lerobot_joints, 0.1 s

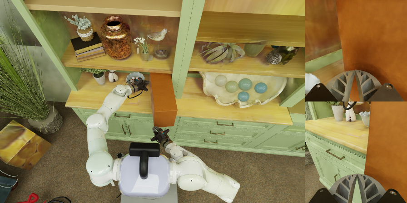R joints -107 -37 50 -129 33 10 -22, 369 -27 54, 77 52 -36, 56 -83 -1, 0. L joints 22 -67 -7 -41 -70 4 -24, 740 37 133, 69 -63 -36, -67 -74 0, 0. Camera -151 -44 1252, 53 3 -85, 4 -100 0
{"right_j1.pos": -107.0, "right_j2.pos": -37.2, "right_j3.pos": 49.8, "right_j4.pos": -128.8, "right_j5.pos": 33.4, "right_j6.pos": 10.4, "right_j7.pos": -21.6, "right_grip.pos": 0, "left_j1.pos": 21.5, "left_j2.pos": -66.9, "left_j3.pos": -6.6, "left_j4.pos": -41.2, "left_j5.pos": -70.4, "left_j6.pos": 4.3, "left_j7.pos": -24.2, "left_grip.pos": 0}

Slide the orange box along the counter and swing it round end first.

{"right_j1.pos": -105.4, "right_j2.pos": -38.8, "right_j3.pos": 49.7, "right_j4.pos": -129.1, "right_j5.pos": 33.6, "right_j6.pos": 12.9, "right_j7.pos": -22.7, "right_grip.pos": 0, "left_j1.pos": 19.7, "left_j2.pos": -76.2, "left_j3.pos": -6.1, "left_j4.pos": -25.5, "left_j5.pos": -70.0, "left_j6.pos": 2.7, "left_j7.pos": -31.6, "left_grip.pos": 0}
